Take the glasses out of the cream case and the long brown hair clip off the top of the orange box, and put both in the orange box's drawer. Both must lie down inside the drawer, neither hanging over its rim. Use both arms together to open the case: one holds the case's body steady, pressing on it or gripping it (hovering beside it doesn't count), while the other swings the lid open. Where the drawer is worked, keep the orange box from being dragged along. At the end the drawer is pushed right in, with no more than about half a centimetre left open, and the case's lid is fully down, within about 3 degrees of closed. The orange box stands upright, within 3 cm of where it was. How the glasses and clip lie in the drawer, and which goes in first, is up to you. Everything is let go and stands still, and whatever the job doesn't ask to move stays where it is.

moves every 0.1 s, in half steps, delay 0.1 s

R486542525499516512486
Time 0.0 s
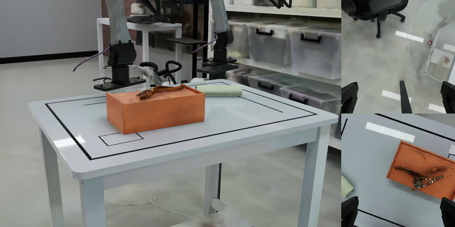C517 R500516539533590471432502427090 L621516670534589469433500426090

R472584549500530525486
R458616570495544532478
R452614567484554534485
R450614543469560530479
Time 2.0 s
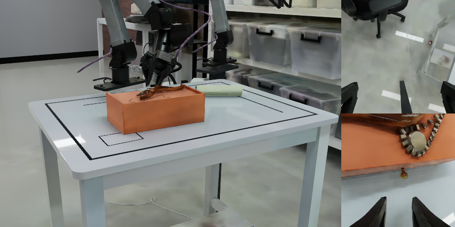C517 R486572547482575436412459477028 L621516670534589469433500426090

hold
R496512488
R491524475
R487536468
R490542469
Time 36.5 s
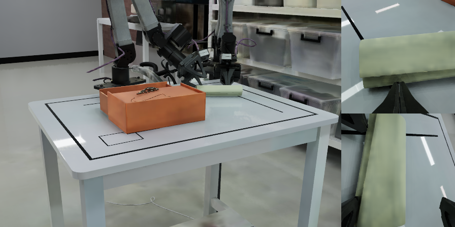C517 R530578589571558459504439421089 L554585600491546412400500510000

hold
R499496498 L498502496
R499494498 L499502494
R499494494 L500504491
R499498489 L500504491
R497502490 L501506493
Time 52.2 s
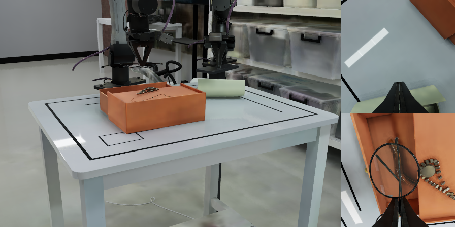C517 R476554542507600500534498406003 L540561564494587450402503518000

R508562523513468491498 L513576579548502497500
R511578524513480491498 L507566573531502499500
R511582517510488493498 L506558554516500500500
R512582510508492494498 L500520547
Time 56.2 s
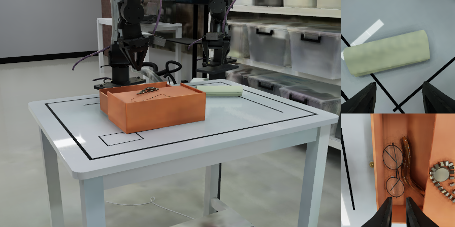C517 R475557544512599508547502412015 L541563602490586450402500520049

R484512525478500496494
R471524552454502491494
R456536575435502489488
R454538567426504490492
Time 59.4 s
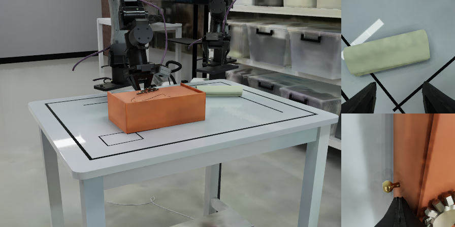C517 R480578535515595473545469416000 L541563602490586451402500520049

R501490493491500496500
R493486508491500496500
R484482525491500496500
R476486540
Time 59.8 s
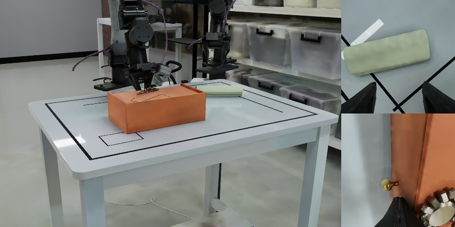C517 R480576535516594470545466418000 L541563602490586451402500520049

R479466541
R481446540511498503500
R486424533514498504500
R487410527513498502500
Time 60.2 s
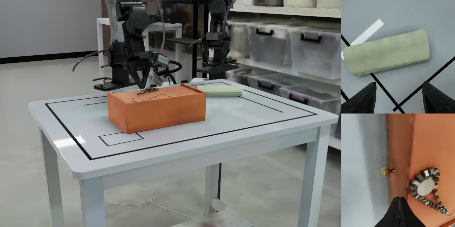C517 R479570537518592464544460420000 L541563602490586451402500520049

R516432526527500513517
R545460524545502524517
R568478516552504533529
R564488513554510541517
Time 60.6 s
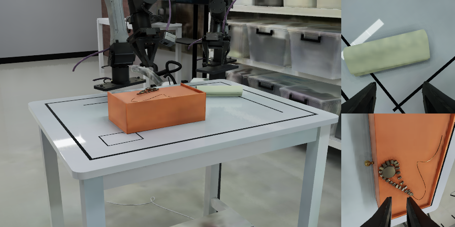C517 R484552534518592466546461420016 L541563602490586451402500520049

R551482516544514549525
R546468514538514554517
R513484525531512545509
R476498536525510534500
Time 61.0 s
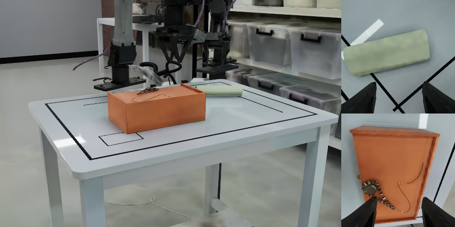C517 R503548528502599484551485415049 L541563602490586451402500520049

R447506544520510525500
R454504536515506519500
R464504526512504514500
R469504523511502512500
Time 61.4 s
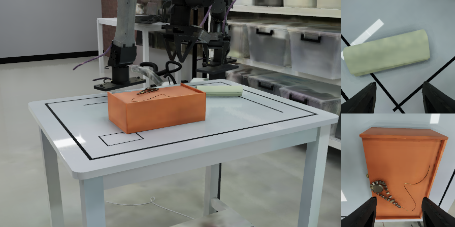C517 R504548530492599490549496413049 L541563602490586451402500520049

R475504520510502510500
R481504515506502508500
R487504509505500504500
R492504506
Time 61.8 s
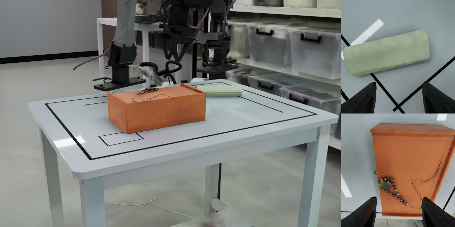C517 R501548532488599494548501412049 L541563602490586451402500520049

R496500502
hold
R502498499
R504498498
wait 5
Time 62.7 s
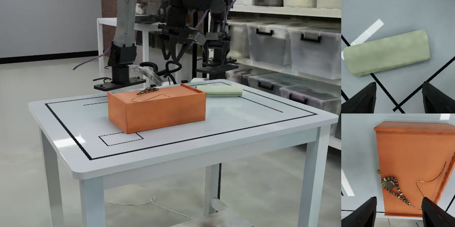C517 R501548533486599495548503412049 L541563602490586451402500520049

hold
hold
hold
hold
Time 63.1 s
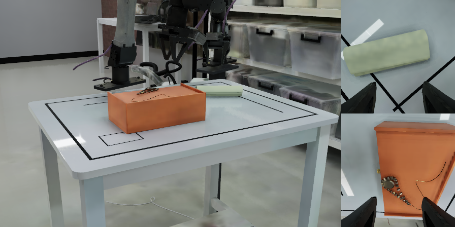C517 R500548533487599495549502413049 L541563602490586451402500520049

hold
hold
hold
hold
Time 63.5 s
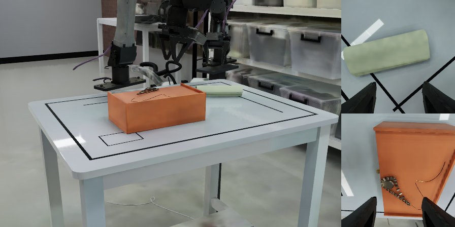C517 R501548533487599495549502413049 L541563602490586451402500520049

hold
hold
hold
hold
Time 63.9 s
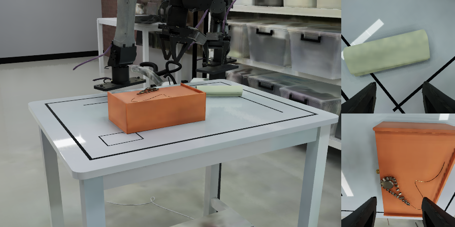C517 R501548533487599495549502413049 L541563602490586451402500520049

done
